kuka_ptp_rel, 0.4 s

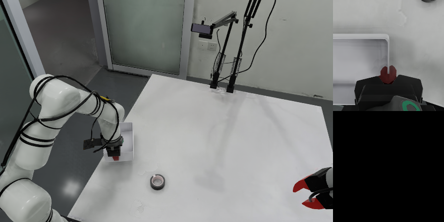R joints -15 41 98 1 42 -39, 292 -73 84, 0 0 -100, -91 -41 0, 2. Camera -168 -396 805, 70 21 -68, 31 -95 3

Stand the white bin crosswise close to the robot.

PTP_REL {A1 -0.48, A2 -3.39, A3 7.26, A4 0.05, A5 -3.71, A6 27.24}
GRIP(0.0)
